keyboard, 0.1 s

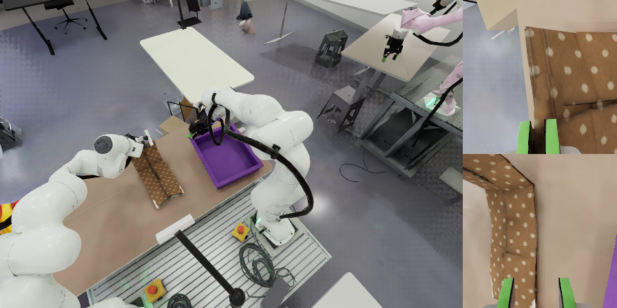R -220 911 763, -68 67 -29, 56 73 39, 36. L -499 914 698, -5 80 60, 48 54 -69, 12. Camera 1081, 0 82 58, 100 0 0

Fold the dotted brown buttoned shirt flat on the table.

R> x1 L> d12 r11 s19 i3 j2 x12
